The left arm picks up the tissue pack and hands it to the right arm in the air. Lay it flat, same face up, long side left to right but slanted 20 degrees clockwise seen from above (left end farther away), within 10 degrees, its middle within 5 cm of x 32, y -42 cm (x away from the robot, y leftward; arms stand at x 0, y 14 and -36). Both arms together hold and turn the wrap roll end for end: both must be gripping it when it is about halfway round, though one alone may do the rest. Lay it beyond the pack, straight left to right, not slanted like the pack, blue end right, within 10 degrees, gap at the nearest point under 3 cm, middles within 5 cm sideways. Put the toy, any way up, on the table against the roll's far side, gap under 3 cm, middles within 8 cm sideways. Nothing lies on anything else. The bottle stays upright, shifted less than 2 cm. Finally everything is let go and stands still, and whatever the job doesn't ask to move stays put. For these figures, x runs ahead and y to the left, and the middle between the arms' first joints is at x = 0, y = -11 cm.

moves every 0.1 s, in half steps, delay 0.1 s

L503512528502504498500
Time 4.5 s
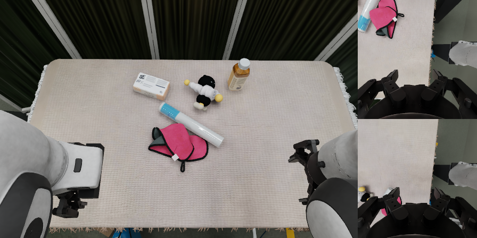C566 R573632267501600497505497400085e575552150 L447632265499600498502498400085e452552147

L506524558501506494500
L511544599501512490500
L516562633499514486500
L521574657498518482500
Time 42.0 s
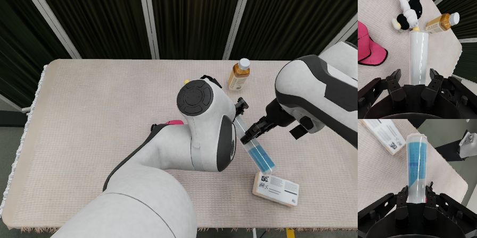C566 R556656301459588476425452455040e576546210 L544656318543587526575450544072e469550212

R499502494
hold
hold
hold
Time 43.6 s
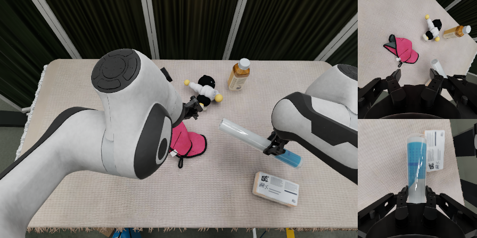C566 R580672299487598486467482407040e577546208 L499636303525596515587471540072e449543185

R598562479526434483490 L337500427485520528500
R592574476525438485490 L340500429487520526500
R568582477517456488490 L340500429487520526500
R546588477509472493490 L342500428487520526500
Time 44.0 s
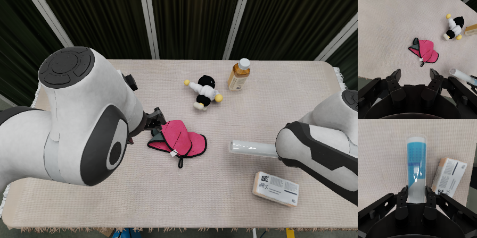C566 R593681296498600498497498400040e578546208 L474636295512599507593487535072e446543177

R525588485504484498490 L366500436486518522500
R513588493500492500490 L392500445488516517500
R512576497 L437500460491512511500
R512564501 L471502473494510505500
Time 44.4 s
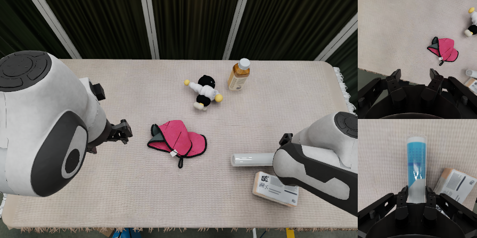C566 R595692293499600500505500400040e581547213 L455636288501600502595498530072e444544171

R512544503 L492502481496508502500
R513528505 L498504484496506500500
R513518507 L498502484496506500500
R513514507 L499502486496506500500
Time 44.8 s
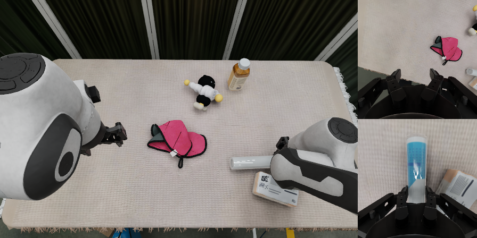C566 R595696292499600500506500400040e583549217 L454636288501600502596499529072e444544170

R513514507 L499500488496506500500
R511512507 L499500492
R507512507 L500498496
R505510506
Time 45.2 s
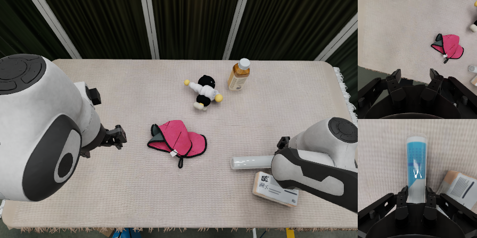C566 R596697293499600500504500400040e584549217 L454636286500600500596500527072e444544170

R500508502
R500506500
R498506498
R498506496
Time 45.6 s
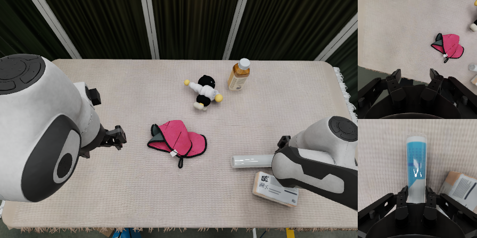C566 R597697294499600500504500400040e584549218 L454636286501600500596499527072e444544170

R498506496498500500526
R498506496498500500526
R498506496498500500526
R498504498498500500519
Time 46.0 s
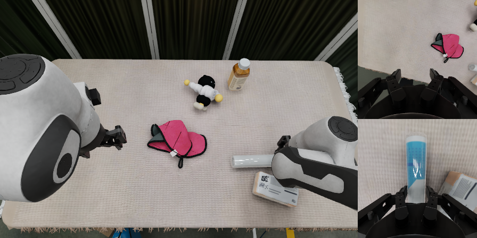C566 R596698293499600499504499400056e584550219 L454636286501600500596499527072e444544170

R500498500500500500510
R500494502
R500492500
R500492498
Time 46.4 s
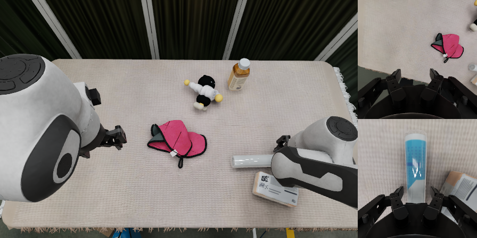C566 R596698294499600499504499400066e585550219 L454636286501600500596499527072e444544170

R500494498
R500494498
R500494498
R500494498
R500494496
R498496496
R497498494
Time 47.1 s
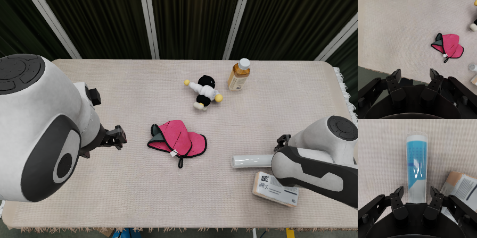C566 R597697294499600500504500400066e584550219 L454636286501600500596499527072e444544170

R497468494
R497438492
R483398508498492500519
R467366526500484502519
